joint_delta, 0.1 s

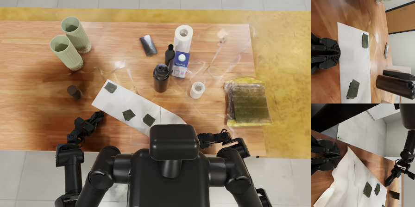R joints 38 -28 -3 -120 6 -11 80, 136 -102 11, -13 86 -50, 99 15 -1, 0. L joints 43 26 31 -110 19 5 -46, 318 385 10, 76 -44 -48, -51 -86 -1, 0. Camera 6 41 1210, 30 1 -95, 2 -100 -1

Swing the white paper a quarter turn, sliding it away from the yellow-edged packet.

R487504523497513514501500 L481505493512500515511500
